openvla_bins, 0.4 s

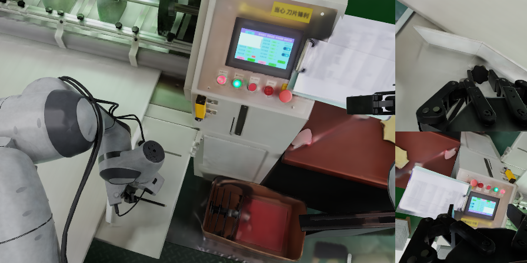R 306 -49 513, -2 -7 100, -100 6 -2, 88. L -272 220 1083, -44 48 76, -29 -88 38, 33. Camera 1098, 0 -41 -91

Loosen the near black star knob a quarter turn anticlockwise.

128 128 128 128 128 128 255 128 128 128 127 129 128 145
